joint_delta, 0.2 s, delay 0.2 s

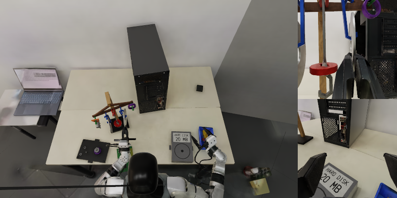R joints 17 -63 -28 4 63 -1 51, 280 -296 186, 85 52 -8, 52 -85 4, 81. L joints -13 33 -33 -17 -10 -21 44, 318 122 201, 89 1 45, 2 -100 0, 3. Camera -83 -37 1147, 53 2 -85, -1 -100 -3

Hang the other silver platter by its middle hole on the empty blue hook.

R500500500500500500500501 L502500501508503492501497
